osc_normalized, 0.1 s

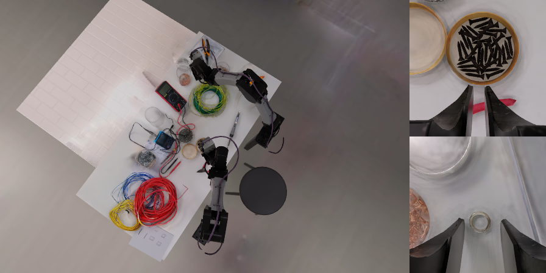R 539 -372 22, 68 -32 -66, -42 -91 1, 34. L 221 -1 67, 68 -31 -66, -43 -90 -2, 11. Camera 146 136 1351, 10 -15 -98, -83 -56 0

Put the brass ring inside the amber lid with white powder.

[-0.001, -0.003, 0.006, 0.004, -0.002, 0.000, 0.22, 0.000, 0.000, 0.000, 0.000, 0.000, 0.000, 0.77]
